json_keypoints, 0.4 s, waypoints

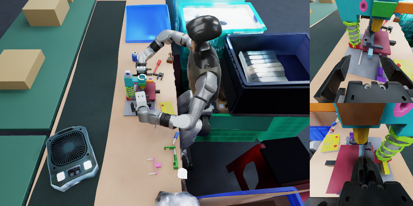R 294 -64 73, 4 86 -50, 100 -4 1, 4. L 305 53 87, 15 -86 -49, -99 -17 -1, 69. Camera 260 737 948, -3 -61 -79, -100 5 0
{"right": {"points": [288.5, -167.9, 133.1, 281.6, -63.6, 72.9, 305.8, -64.7, 73.1]}, "left": {"points": [286.9, 156.5, 146.3, 260.9, 45.9, 87.2, 349.0, 61.0, 87.7]}}

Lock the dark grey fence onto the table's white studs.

{"right": {"points": [289.2, -168.4, 125.9, 283.5, -64.0, 66.1, 303.5, -64.8, 66.2]}, "left": {"points": [286.9, 156.4, 146.3, 260.5, 45.8, 87.2, 349.5, 61.1, 87.7]}}
